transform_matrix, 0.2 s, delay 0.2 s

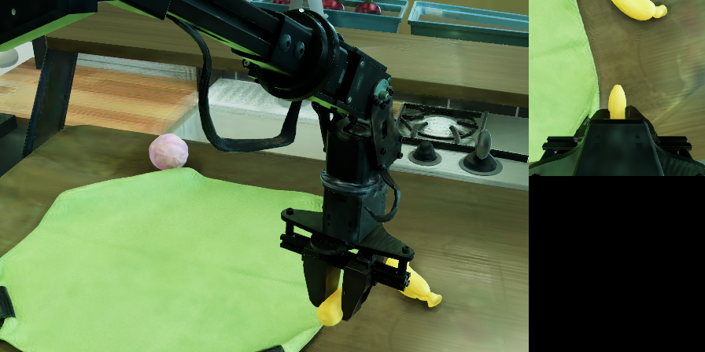R 284 -101 54, -3 1 -100, -22 -97 0, 17. Camera -151 -199 404, 82 29 -49, 34 -94 0
matrix: 0.974 -0.224 -0.027 0.284 -0.224 -0.974 0.006 -0.101 -0.028 0.000 -1.000 0.054; gripper: 0.017

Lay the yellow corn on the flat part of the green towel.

matrix: 0.977 -0.211 -0.007 0.280 -0.211 -0.977 -0.002 -0.044 -0.007 0.004 -1.000 0.059; gripper: 0.000
